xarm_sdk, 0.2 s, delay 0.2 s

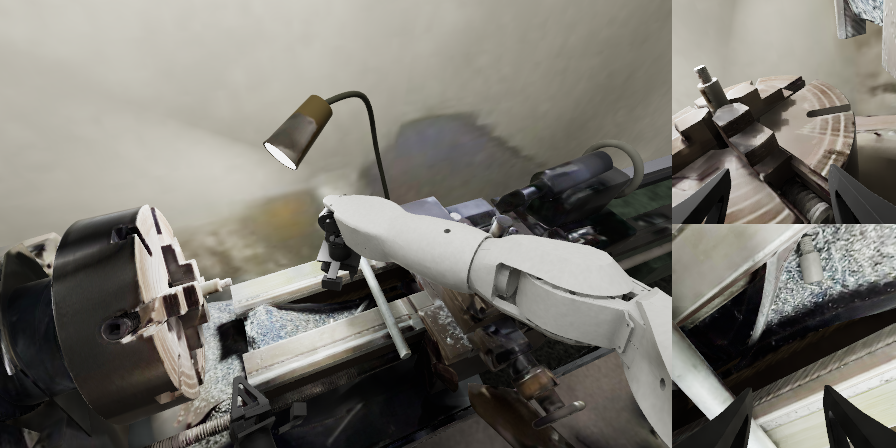R 652 43 68, -6 -9 -99, 22 97 -10, 44. L 368 250 97, 87 48 8, -6 27 -96, 61. Base. Camera 158 62 782, 69 0 -73, 0 -100 0
right.set_servo_cartesian([651.5, 43.4, 68.4, -174.0, -2.4, 167.1])
right.set_gripper_position(414)
left.set_servo_cartesian([368.4, 249.9, 96.9, -85.0, 15.3, -60.0])
left.set_gripper_position(575)
base.move(0.0, 0.0, 0.0)

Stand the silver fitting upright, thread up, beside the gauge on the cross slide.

right.set_servo_cartesian([649.2, 56.2, 39.0, -177.4, -8.2, 183.2])
right.set_gripper_position(424)
left.set_servo_cartesian([368.5, 249.9, 96.8, -85.0, 15.3, -60.0])
left.set_gripper_position(578)
